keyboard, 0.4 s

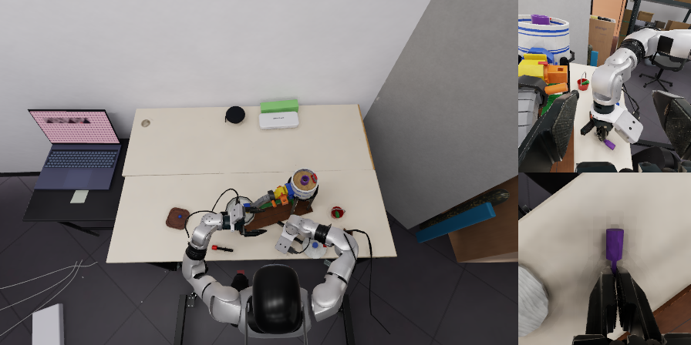R 101 1102 228, -11 99 -12, -87 -4 49, 4. L 1 870 239, 99 10 7, 9 -16 -98, 70. Camera 1116, -1 90 44, 100 1 0

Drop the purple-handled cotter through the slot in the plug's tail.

R> r28 s2 k1 x4 L> a8 f1 w5 i5 q2 l2 x34
